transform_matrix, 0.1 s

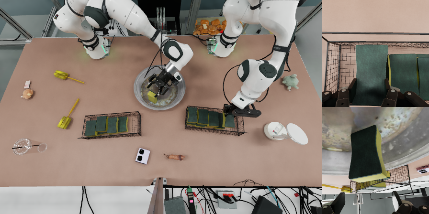R 440 -50 134, 53 -66 -53, 80 59 6, 83. L 600 437 137, 24 -3 -97, -11 -99 0, 50. Camera 829 25 931, -34 -1 -94, 0 100 -1
right matrix: -0.276 0.803 0.528 0.440 0.462 0.593 -0.660 -0.050 -0.843 0.062 -0.535 0.134; gripper: 0.083
left matrix: 0.963 -0.112 0.244 0.600 -0.108 -0.994 -0.027 0.437 0.245 -0.001 -0.969 0.137; gripper: 0.050

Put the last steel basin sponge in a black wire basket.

right matrix: -0.304 0.587 0.751 0.410 0.220 0.810 -0.544 -0.029 -0.927 -0.001 -0.375 0.127
left matrix: 0.962 -0.121 0.243 0.603 -0.117 -0.993 -0.031 0.436 0.245 0.001 -0.970 0.131; gripper: 0.009
